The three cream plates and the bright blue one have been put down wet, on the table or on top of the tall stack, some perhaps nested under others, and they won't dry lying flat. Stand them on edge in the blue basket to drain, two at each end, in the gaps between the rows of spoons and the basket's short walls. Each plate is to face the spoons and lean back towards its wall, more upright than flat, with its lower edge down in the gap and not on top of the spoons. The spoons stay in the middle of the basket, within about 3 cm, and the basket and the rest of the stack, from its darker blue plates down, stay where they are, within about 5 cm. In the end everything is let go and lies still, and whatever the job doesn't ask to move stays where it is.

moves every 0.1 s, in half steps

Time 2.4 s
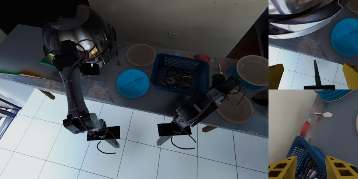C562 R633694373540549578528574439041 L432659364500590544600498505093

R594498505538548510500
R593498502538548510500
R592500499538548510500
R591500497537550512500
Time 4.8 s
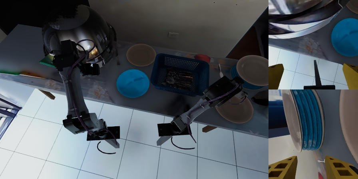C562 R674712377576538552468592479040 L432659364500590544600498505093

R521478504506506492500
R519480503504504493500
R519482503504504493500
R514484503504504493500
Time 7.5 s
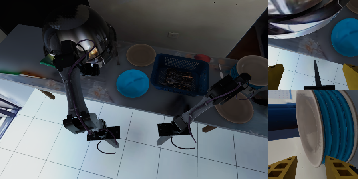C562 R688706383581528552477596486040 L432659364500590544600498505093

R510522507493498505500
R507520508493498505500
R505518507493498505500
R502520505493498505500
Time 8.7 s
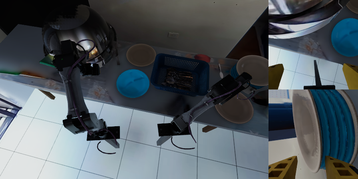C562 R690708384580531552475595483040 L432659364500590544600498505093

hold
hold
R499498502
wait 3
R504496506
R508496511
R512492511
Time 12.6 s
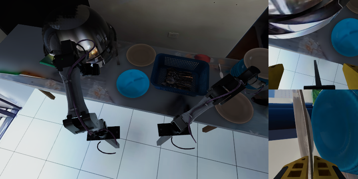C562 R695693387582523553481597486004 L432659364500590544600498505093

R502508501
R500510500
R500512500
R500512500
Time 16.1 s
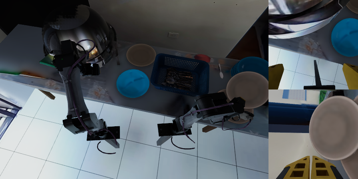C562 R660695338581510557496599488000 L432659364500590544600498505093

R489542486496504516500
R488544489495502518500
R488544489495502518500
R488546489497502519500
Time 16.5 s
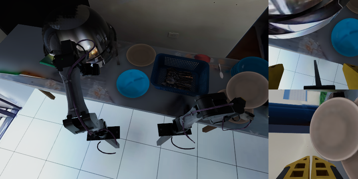C562 R660695338582510557496599488000 L432659364500590544600498505093

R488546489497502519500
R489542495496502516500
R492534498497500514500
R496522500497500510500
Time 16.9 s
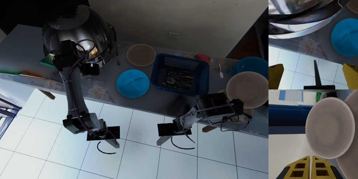C562 R659699337581515556490599487000 L432659364500590544600498505093

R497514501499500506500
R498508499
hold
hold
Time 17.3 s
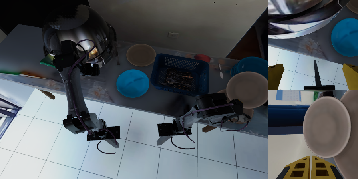C562 R659700337581517556488598487000 L432659364500590544600498505093

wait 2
R502500514484498501514
R503502526468494502507
R507500535455494500506
R512484544449490495500
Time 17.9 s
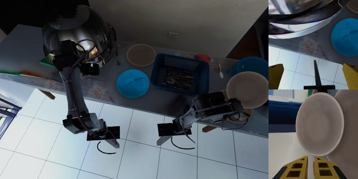C562 R658703340578528556485595474006 L432659364500590544600498505093

R515484541445492494505
R512492538443492498500
R510496534440494499506
R509496531440494499505
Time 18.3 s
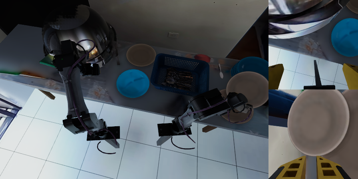C562 R659704348575542552487585450013 L432659364500590544600498505093

R508492529441494497507
R508490529441494497500
R509490527441494497506
R509496527440494499500
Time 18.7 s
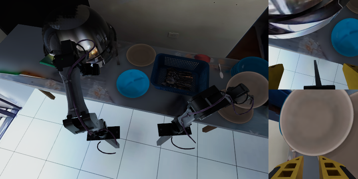C562 R660703354572553544492570429021 L432659364500590544600498505093

R511504523439494501505
R508514520437494504500
R506514519437494504505
R506508519438494503500
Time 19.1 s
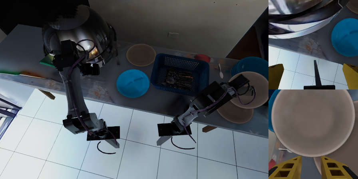C562 R661704360570564532495548412027 L432659364500590544600498505093

R505506521438492503506
R506504519436492502500
R504506518436494502506
R504504515436494503500
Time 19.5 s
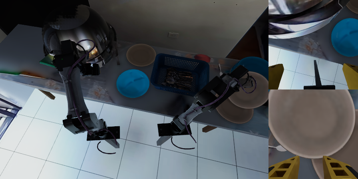C562 R662704366568571518500524403034 L432659364500590544600498505093

R502506514436494503505
R502504514436494503500
R500506513436494503500
R496506516434494503500
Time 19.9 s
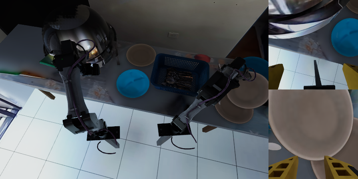C562 R664705372566575502505498400037 L432659364500590544600498505093

R492506516435494501500
R489506517433494500500
R487506518433494500500
R487504518433494500500
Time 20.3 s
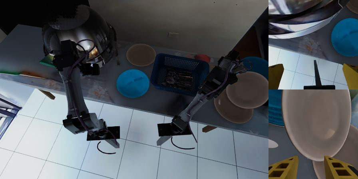C562 R664707379567573486511472405037 L432659364500590544600498505093

R487506513433494500500
R486506511431494499500
R492510503436496499500
R496512496440498499500
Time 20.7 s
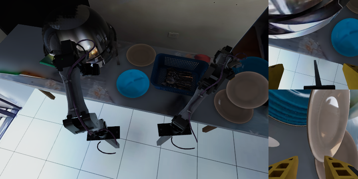C562 R664710386568568472514451414037 L432659364500590544600498505093

R496508485452498498500
R498504477461500498500
R500500478468500497500
R505500485474502494500
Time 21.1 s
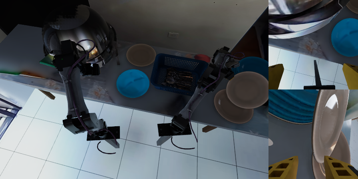C562 R664712385568564464515440421038 L432659364500590544600498505093

R506504487476502495500
R507510486476502495500
R507510486478502495500
R505504487479500496500
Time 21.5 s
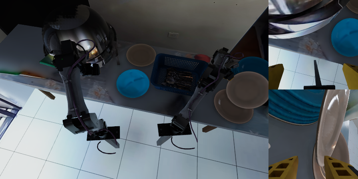C562 R666715385569562461514437424038 L432659364500590544600498505093

R502496487481500497500
R499492488484500496500
R499490488486500497500
R497494487486500497500
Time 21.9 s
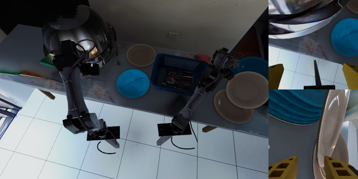C562 R666715385569561461514436425038 L432659364500590544600498505093

R497494487486500497500
R498496490487500498500
R499498493491500500500
R497500496
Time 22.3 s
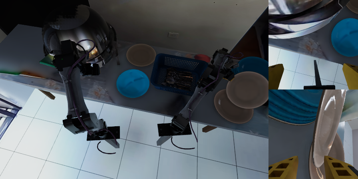C562 R666714384569558458513432428038 L432659364500590544600498505093

hold
hold
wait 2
R512496499500500496500
R525490495500500491500
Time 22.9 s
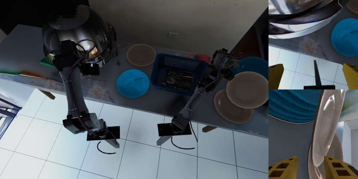C562 R666714383570557457513430429038 L432659364500590544600498505093

R538486492502500487500
R544484493504500484500
R543486490503500486491
R538486488504502488491
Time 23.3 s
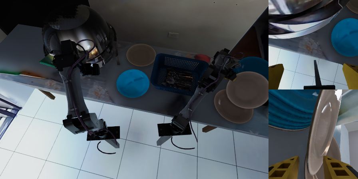C562 R670713382572554457511429431032 L432659364500590544600498505093

R525486490504502491477
R516486495506500492482
R511486496505500494479
R507482495505502494488
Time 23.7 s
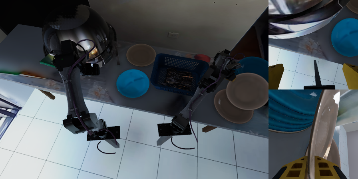C562 R672713381574550455508427432006 L432659364500590544600498505093

R506472496508502493495
R501478503510500498500
R500470500510500498500
R499460497510500498500
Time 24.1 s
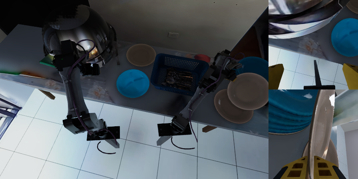C562 R672712380574548454506426433004 L432659364500590544600498505093

R496436494510500498496
R495412493512498499496
R494416495512498499497
R496424498514498498497
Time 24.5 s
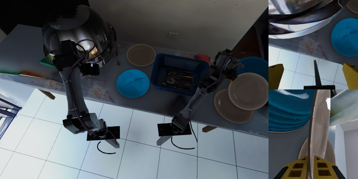C562 R671710379573550453508425434004 L432659364500590544600498505093

R501432498513500496497
R503432499513500493497
R504432502513500491497
R504434500513500491497
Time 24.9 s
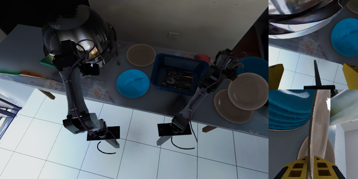C562 R671709379572551454510426433004 L432659364500590544600498505093

R506436501513500491497
R504442500510500489497
R504458500507502490497
R504482500503502495497
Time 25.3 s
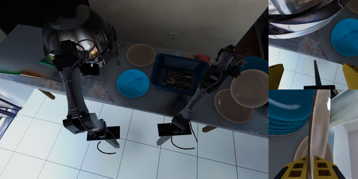C562 R671701380574552457508430429004 L432659364500590544600498505093

R504502500
R502512496
R500516496
R500516496
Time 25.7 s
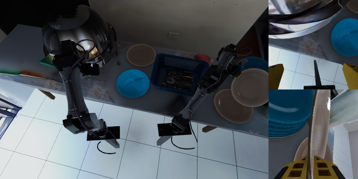C562 R671699380575552458507431428004 L432659364500590544600498505093

R502516496
R502516496
R502516496
R501516498
R501516498
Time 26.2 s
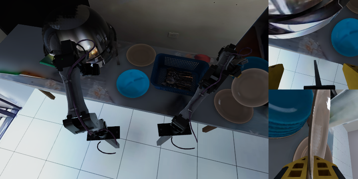C562 R671699380575551457506430429004 L432659364500590544600498505093

R501516498
R500516500
R500512500
R501506498
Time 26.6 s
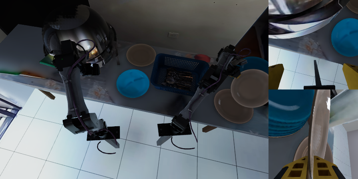C562 R671701380574551456507429429004 L432659364500590544600498505093

R501500498
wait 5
R479494478495490502497
R460490455489480504497
R446474442489472504497
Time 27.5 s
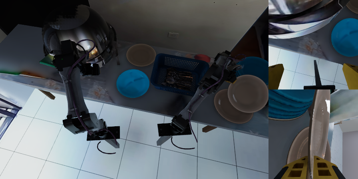C562 R665710371572551453516422440004 L432659364500590544600498505093

R474432476506476492497
R487408491517474484497
R482420487514472485497
R461444462504468493497
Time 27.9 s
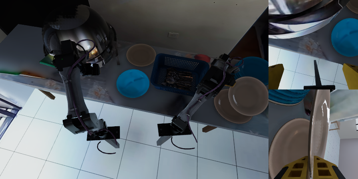C562 R658703363577550460522420445004 L432659364500590544600498505093

R461450458500462496497
R466450461501458494497
R480450477506460492497
R489454481505456489497
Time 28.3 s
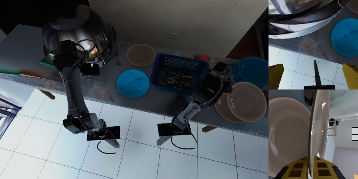C562 R650702350581549467533416456004 L432659364500590544600498505093

R494460481506448487497
R493470474504442488497
R499466475505438485497
R510460489507432481497
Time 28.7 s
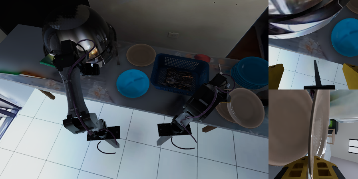C562 R645706336584551479544415470004 L432659364500590544600498505093

R510458498509428478497
R511458510508424475497
R511458519507422472497
R512460530506418470497
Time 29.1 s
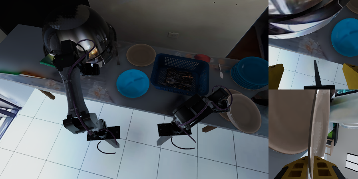C562 R642711325585553496552416486004 L432659364500590544600498505093

R510460538507416468497
R512444555511430465497
R512442560511432465497
R506450559510432467497
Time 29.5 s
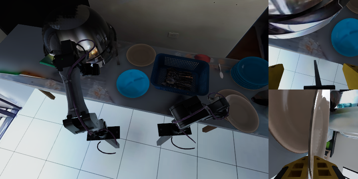C562 R642715322584552512553415499004 L432659364500590544600498505093

R506454550510434467497
R506450550512446468497
R505450556511448470497
R503452555510448471497
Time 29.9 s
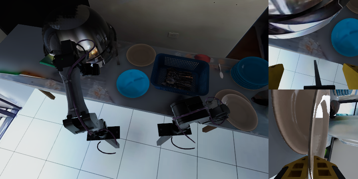C562 R641717321583551522551414507004 L432659364500590544600498505093

R504454549510450471497
R504454545510454471497
R501456547509452473497
R498460548509452473497
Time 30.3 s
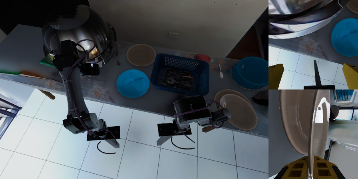C562 R641718319582550528548413512004 L432659364500590544600498505093

R500458549510456476497
R498456553510460476497
R497452555512464477497
R499452551513466478497
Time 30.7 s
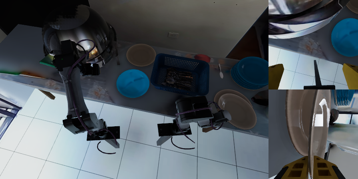C562 R641718319581549532547413516004 L432659364500590544600498505093

R502450550513470478497
R503450548513470478497
R504450545513474478497
R505452538511476479497
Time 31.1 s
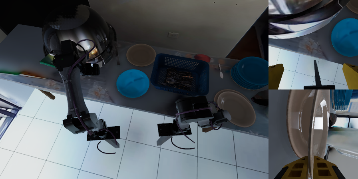C562 R641717322580547537544412516004 L432659364500590544600498505093

R506456532510480480497
R505464525508486484497
R504472518505490489497
R502482510504494493497
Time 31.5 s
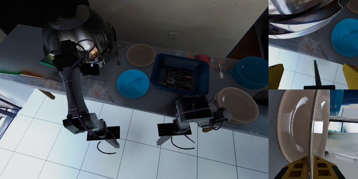C562 R641713325580540544537409516004 L432659364500590544600498505093

R500492504
R502494501
R501496498
hold
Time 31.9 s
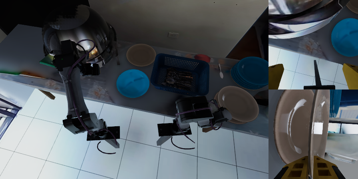C562 R641713325580539545536408516004 L432659364500590544600498505093

hold
R508522502499500502497
R516544508498500504497
R518558509497500505497
R515554510
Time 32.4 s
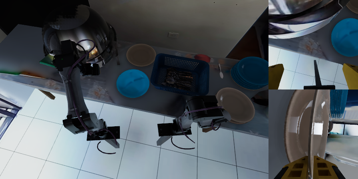C562 R642720326577543546540410517004 L432659364500590544600498505093

R517526506
R518510500499502493497
R513510497496502498514
R509510496492502503507
